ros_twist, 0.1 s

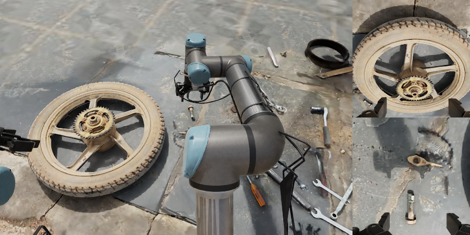R 756 -48 134, 0 0 -100, -26 96 0, 84. L 331 421 352, 55 -16 -82, 29 96 0, 87. Camera -29 -69 966, 63 7 -78, 12 -99 0

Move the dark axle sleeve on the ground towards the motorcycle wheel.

right_twist: {linear: {x: -0.007, y: 0.000, z: 0.012}, angular: {x: 0.00, y: 0.00, z: 0.00}}
right_gripper: {position: 0.087}
left_twist: {linear: {x: 0.000, y: 0.000, z: 0.000}, angular: {x: 0.00, y: 0.00, z: 0.00}}
left_gripper: {position: 0.087}
